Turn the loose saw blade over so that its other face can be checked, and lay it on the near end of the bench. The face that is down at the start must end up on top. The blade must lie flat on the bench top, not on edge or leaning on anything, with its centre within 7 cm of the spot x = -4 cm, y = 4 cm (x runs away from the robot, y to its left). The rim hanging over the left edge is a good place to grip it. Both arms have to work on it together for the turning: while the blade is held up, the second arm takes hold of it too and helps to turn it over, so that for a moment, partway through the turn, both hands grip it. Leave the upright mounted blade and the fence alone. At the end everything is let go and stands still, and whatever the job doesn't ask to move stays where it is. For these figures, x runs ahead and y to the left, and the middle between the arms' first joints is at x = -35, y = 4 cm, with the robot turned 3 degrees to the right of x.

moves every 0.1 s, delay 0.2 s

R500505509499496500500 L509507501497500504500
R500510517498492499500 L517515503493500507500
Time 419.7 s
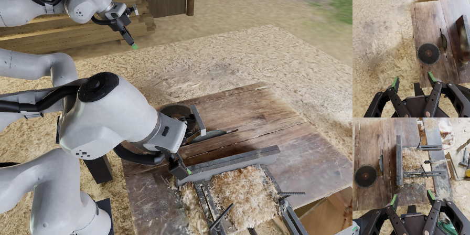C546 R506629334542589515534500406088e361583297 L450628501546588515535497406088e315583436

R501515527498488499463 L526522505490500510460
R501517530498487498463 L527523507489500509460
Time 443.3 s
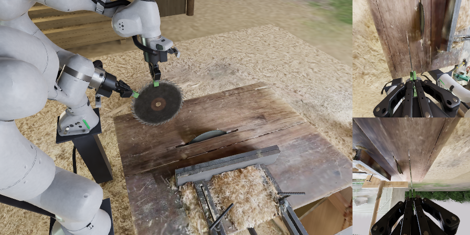C546 R456656439575564517468513594004e413557324 L478648447504599487532486406004e357557456

R487514486514503499500 L488511479514503500497
R481522489515503499497 L482519482515503499497
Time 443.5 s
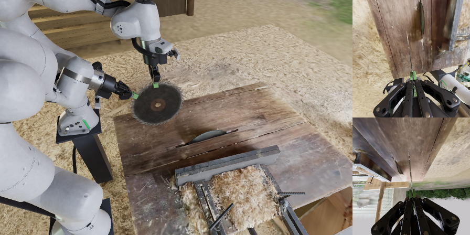C546 R456657437576563519470508595004e412556322 L477649444504600493530492405004e357557455

R479525491515503499497 L480522483515504499497
R485516496509502500497 L487515491510502499497
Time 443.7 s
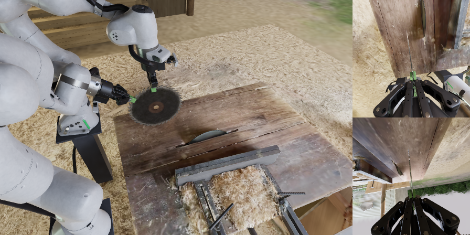C546 R453661434577560523473498596004e411556320 L475652440504600503528502404004e356558454

R488515496509502500497 L489514491510502499497
R487517495512503500497 L489515488512504499497
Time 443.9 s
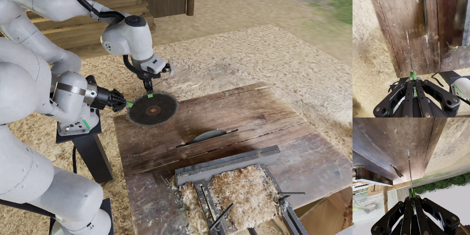C546 R449666432577557527475489596004e411557320 L470656436504599512525511404004e354558452

R485521489513503500497 L486519482515504500497
R490517486511503499497 L491515481512503499497
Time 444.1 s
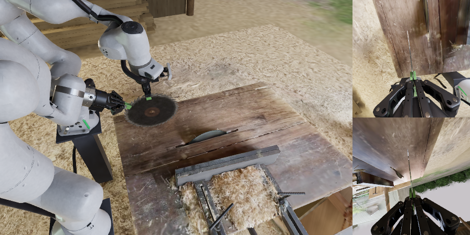C546 R448667432578557528477485596004e411557321 L470657435505599515525514404004e354558452

R497508490510502499497 L498507485510503499497
R497506490509502499497 L498505486510502500497
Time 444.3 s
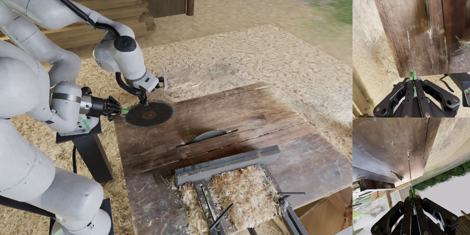C546 R443673429579553532480473594004e410557323 L465663430506596527521526406004e355558450

R497507488508502500497 L498506485510502500540
R498506488508502500497 L499505485509502500540
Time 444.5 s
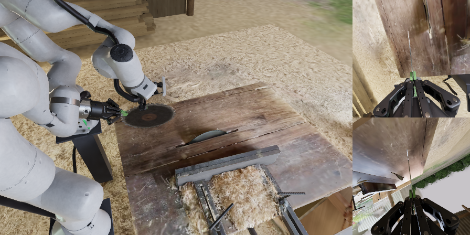C546 R443674427580550534482467593004e410557322 L465664427507594533519532407004e357558448

R498506488509502499497 L498501482510503500540
R498507488510502499497 L495503481511503501540
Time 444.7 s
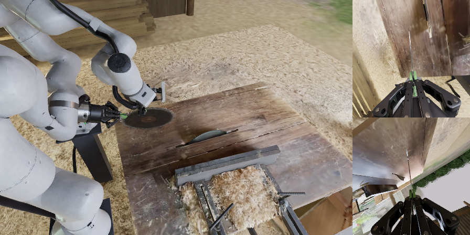C546 R442676424580549535484462591004e409557322 L465665423508592539518537409011e360558447

R497508488510502499497 L495497474511503500540
R498508489509502499497 L494493471511502500540
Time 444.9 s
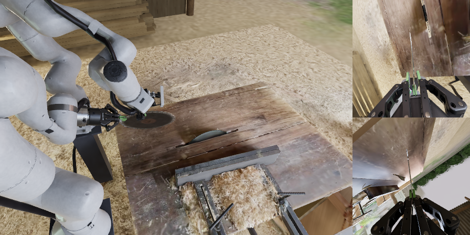C546 R442678421581546537485456588004e409557322 L464665418509589544516543411030e364557446

R498506492507502499497 L494493477509502501540
R496511489511503499497 L498489486499499501534
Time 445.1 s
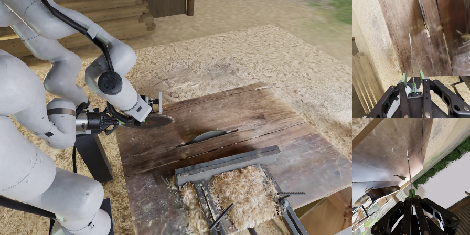C546 R441679419581543538487449585004e409557323 L463663412510586550514549414049e368557445

R495516484516504499497 L501485495490495501525
R493521481518504498497 L504475505485494501516
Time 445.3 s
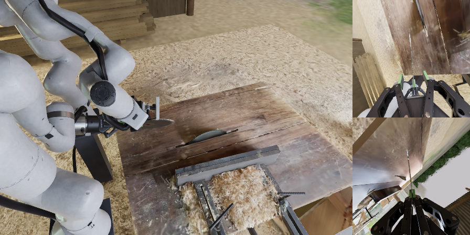C546 R441681417582542539488446583004e409557324 L462662407511583554513553416063e372557444

R493521483517505498497 L506474510485495502507
R494518488515505499497 L512479519486495502500
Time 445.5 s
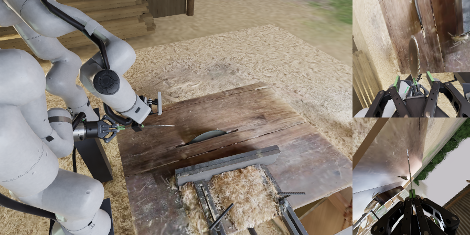C546 R440685413584536541492434575004e409558331 L463656406508588546517544412085e368557445

R495516491513504499497 L515484525488496502500
R496512493511502498497 L513487522490497501500
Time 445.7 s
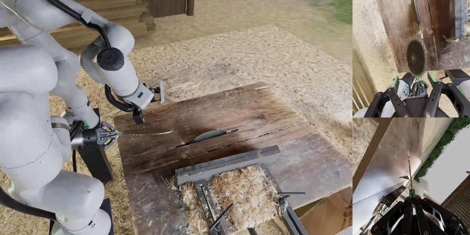C546 R438690409585531542494426567004e411560341 L465650408506593536521534408088e363557446

R496513494511502498497 L512488523491497501500
R495514495512503498497 L513489526492497501500
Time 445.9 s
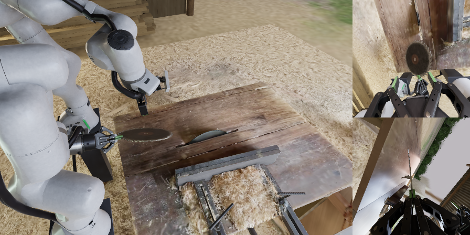C546 R437694407586528542497420560004e412564350 L469646412504596528524526406088e361557447

R495514496511504498497 L514490528492497502500
R495514496511504498497 L515491528493498501500
